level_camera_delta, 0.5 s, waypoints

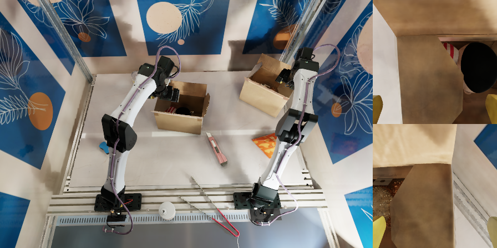R 494 806 668, 29 89 36, 78 0 -62, 92. L -115 804 602, 4 96 28, 99 0 -15, 92. Camera 998, -1 87 50, 100 1 0

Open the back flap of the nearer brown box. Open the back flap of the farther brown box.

R493524520504495497501 L503527507501502499501
